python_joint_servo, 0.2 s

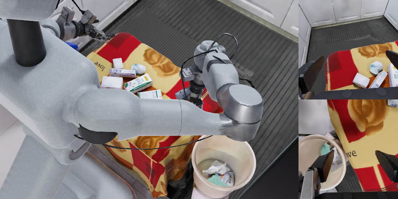R joints 20 42 -80 89 -2 22 -75, 380 -250 628, -25 -2 -97, 42 90 -13, 76. L joints 87 -45 -22 -137 -53 35 -32, 425 210 769, 81 -13 -57, -15 -99 1, 100. Camera -207 -530 1810, 39 32 -86, 63 -78 0
right.servo_j([0.346, 0.731, -1.400, 1.555, -0.034, 0.392, -1.308])
right.gripper.move(0.076)
left.servo_j([1.518, -0.781, -0.389, -2.386, -0.923, 0.603, -0.562])
left.gripper.move(0.100)

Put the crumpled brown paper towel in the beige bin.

right.servo_j([0.401, 0.783, -1.455, 1.594, 0.008, 0.332, -1.294])
